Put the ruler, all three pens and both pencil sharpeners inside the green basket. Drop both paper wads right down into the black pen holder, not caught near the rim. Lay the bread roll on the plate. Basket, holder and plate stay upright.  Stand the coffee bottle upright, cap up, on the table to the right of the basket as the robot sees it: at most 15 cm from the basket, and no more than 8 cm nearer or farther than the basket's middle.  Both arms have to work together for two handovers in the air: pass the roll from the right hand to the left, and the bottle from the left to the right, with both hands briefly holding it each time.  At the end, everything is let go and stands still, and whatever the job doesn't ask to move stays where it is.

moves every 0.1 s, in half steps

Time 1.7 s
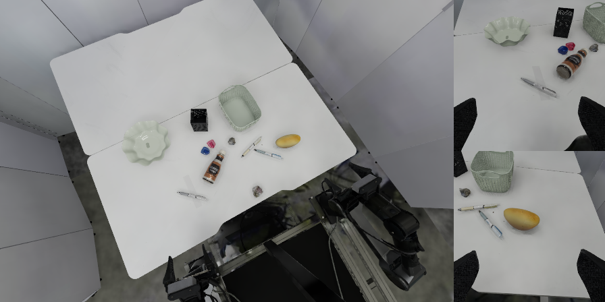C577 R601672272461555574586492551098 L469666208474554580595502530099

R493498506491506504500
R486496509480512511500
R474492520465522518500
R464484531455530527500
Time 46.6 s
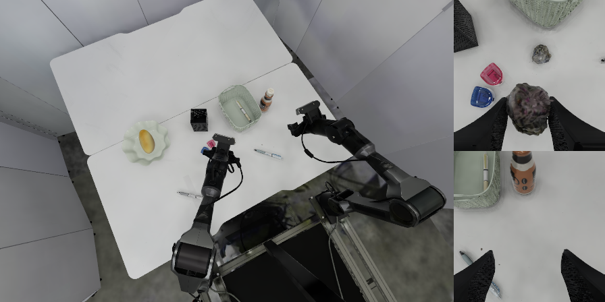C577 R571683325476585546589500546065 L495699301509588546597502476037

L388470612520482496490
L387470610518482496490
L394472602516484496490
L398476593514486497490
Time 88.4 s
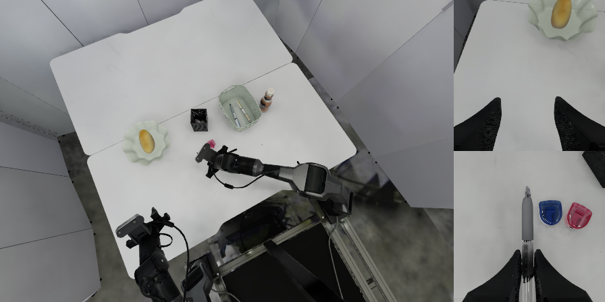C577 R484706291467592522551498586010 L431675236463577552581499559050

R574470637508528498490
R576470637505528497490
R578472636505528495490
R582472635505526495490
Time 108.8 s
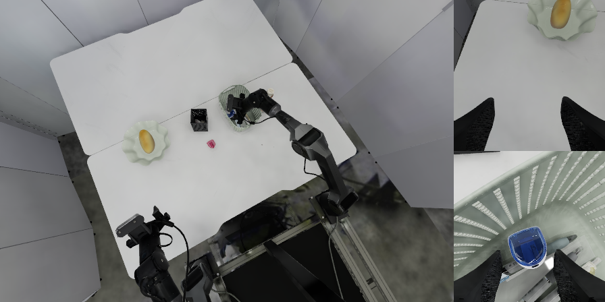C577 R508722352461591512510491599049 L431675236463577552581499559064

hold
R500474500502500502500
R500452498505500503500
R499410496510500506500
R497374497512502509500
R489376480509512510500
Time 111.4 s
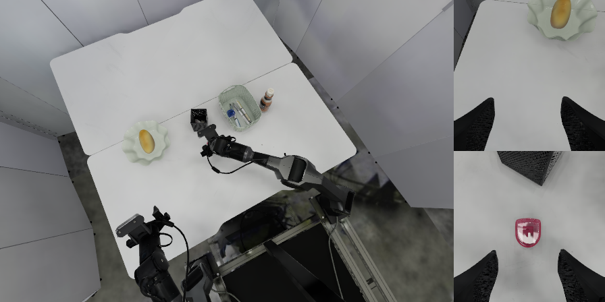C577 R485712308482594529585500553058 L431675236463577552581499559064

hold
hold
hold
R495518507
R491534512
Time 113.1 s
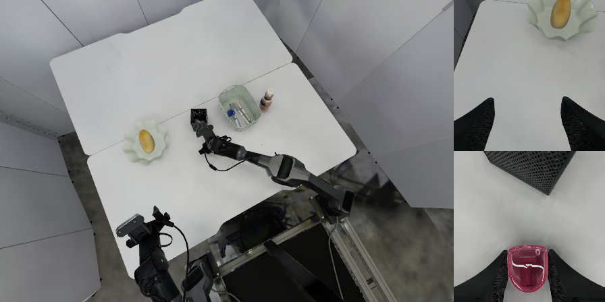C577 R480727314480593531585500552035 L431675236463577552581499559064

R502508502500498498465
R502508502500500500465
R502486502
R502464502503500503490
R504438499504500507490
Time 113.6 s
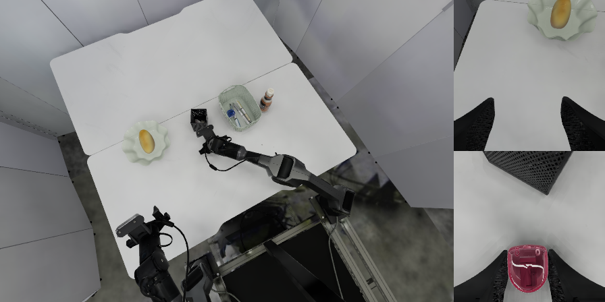C577 R481726314481593531585500552035 L431675236463577552581499559064

R502412500504500509490
R492420502505500511490
R492442502504500509490
R496468501
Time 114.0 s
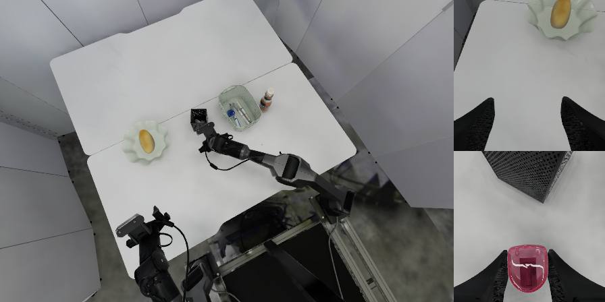C577 R481718314478592533585502552035 L431675236463577552581499559064

R498478500
R498480500
R498480500
R498480500
R498486500
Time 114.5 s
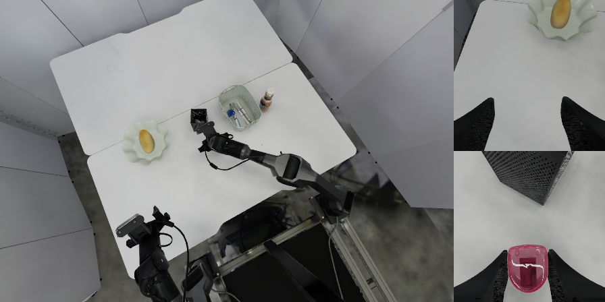C577 R481716314477591533585503552035 L431675236463577552581499559064

R500492498
hold
hold
hold
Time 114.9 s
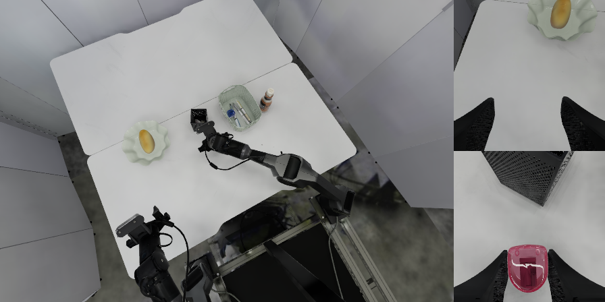C577 R481716314476591533585503552035 L431675236463577552581499559064

R500476498500500502490
R500450498503500503490
R512426508503498505490
R520412518502498508490
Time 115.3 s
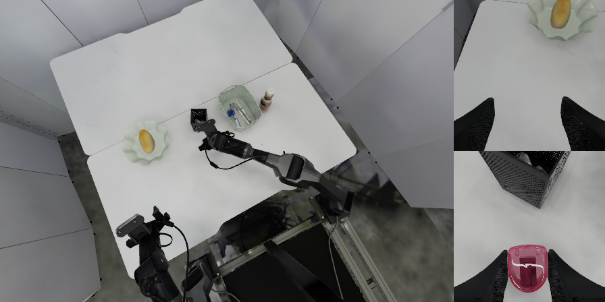C577 R482708315475591534585504552035 L431675236463577552581499559064

R554430547498498502490
R586460573495498495490
R613492591491498490490
R623508599489498488490
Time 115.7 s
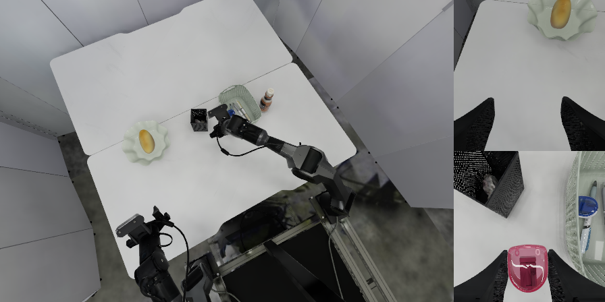C577 R496700327478592532585502552035 L431675236463577552581499559064

R621514600489496488490
R617516599490494490490
R599536582487494489490
R584560563485496487490
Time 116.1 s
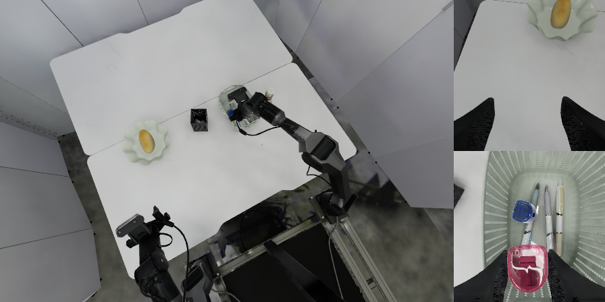C577 R516702344484595527585500553035 L431675236463577552581499559064

R549586534483496487490
R520602514486496491490
R498592500489496496490
R489574498
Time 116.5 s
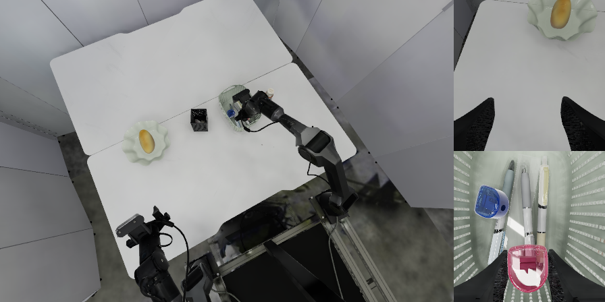C577 R522716347490598520584498554035 L431675236463577552581499559064

R489546498
R489526498
R491516498500500502516
R491514498498500502516
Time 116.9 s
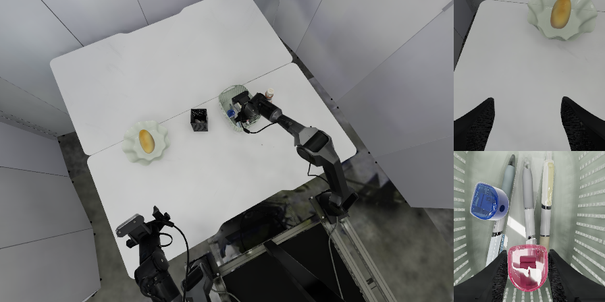C577 R522719347489598519584498554043 L431675236463577552581499559064

R491514498498500502512
R493514497
R493510497
R496508499
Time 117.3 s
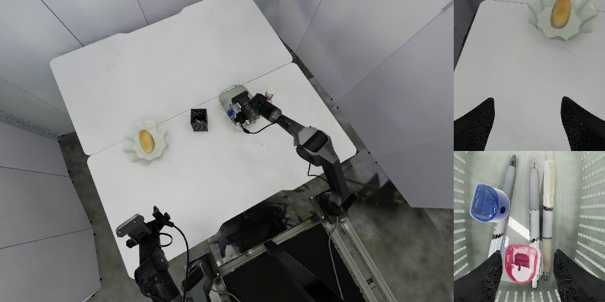C577 R521720347489597519584499554049 L431675236463577552581499559064

R498506498
hold
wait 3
R500472500502500502500
R500448500505500503500
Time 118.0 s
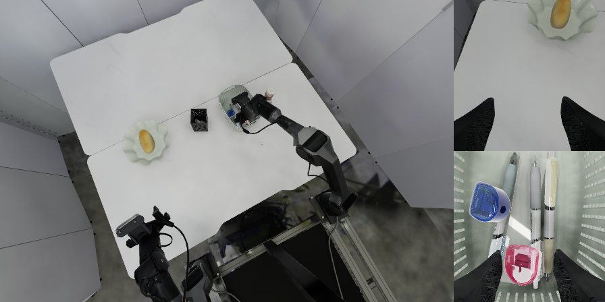C577 R521720347488597519584500554049 L431675236463577552581499559064

R506402492510498508500
R513366485515496513500
R529350465522490517500
R540352450530484522500
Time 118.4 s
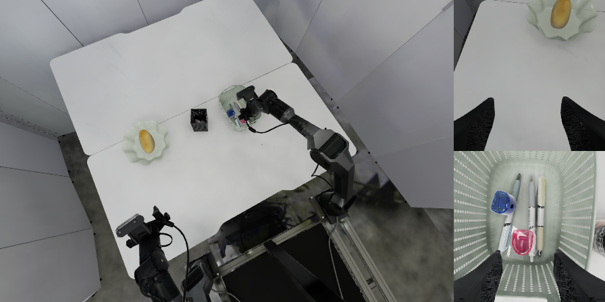C577 R525700344481594527583501556049 L431675236463577552581499559064

R544368441532480525500
R545382436534478525500
R536410449529482520500
R527434463522486516500
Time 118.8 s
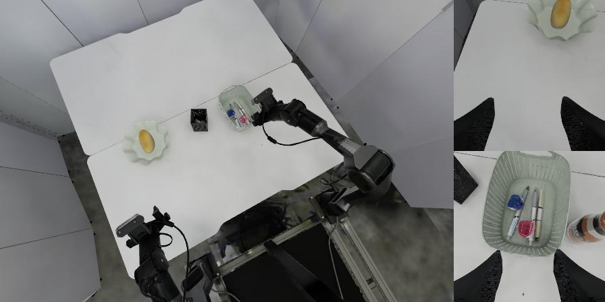C577 R532682334466585539577501564049 L431675236463577552581499559064

R512462481512490508500
R504482491507494503500
R501492496
R502494498
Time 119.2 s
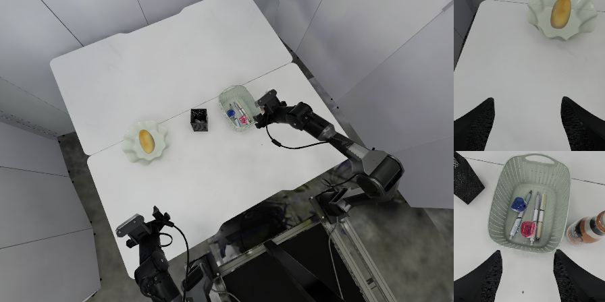C577 R533679332463583541575501566049 L431675236463577552581499559064

R502494500
R500492500
R500494500
R500496500
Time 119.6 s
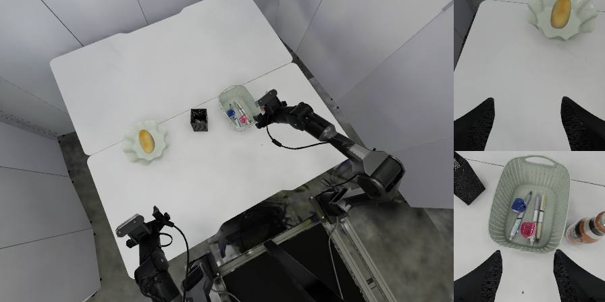C577 R533679332462583541575501566049 L431675236463577552581499559064

hold
hold
hold
hold
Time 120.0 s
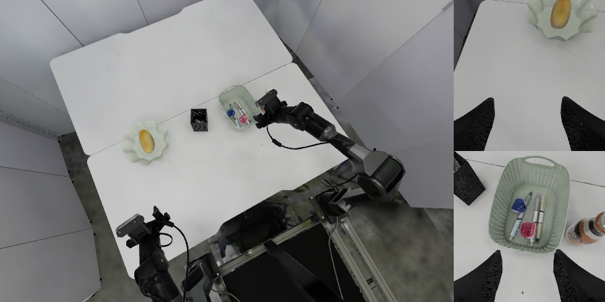C577 R533678332462583541575501566049 L431675236463577552581499559064

hold
hold
hold
hold
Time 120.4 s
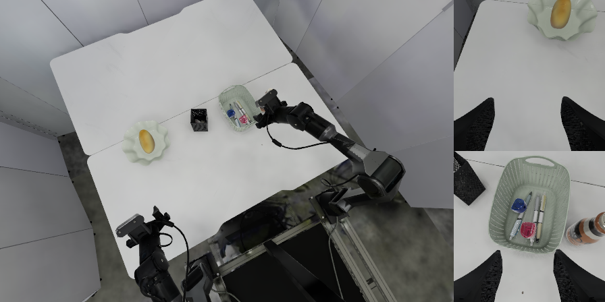C577 R533678332462583541575501566049 L431675236463577552581499559064

hold
hold
hold
hold
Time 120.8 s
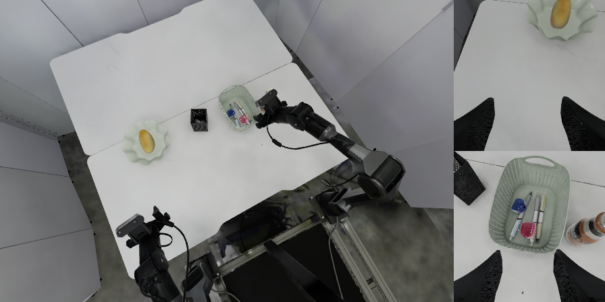C577 R533678332462583541575501566049 L431675236463577552581499559064

done
